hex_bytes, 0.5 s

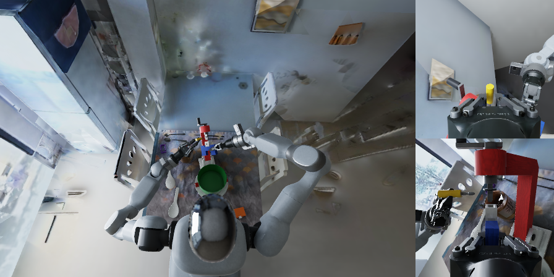R 48 1154 590, -73 68 7, 62 61 50, 22. L -30 1080 615, 76 -40 51, 58 8 -81, 14. Camera 1425, 2 87 50, 100 -2 0

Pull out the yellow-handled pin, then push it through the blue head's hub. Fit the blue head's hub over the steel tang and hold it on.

8127EC7F77DB8127D9FFF7F67F481580577D7DAFFF
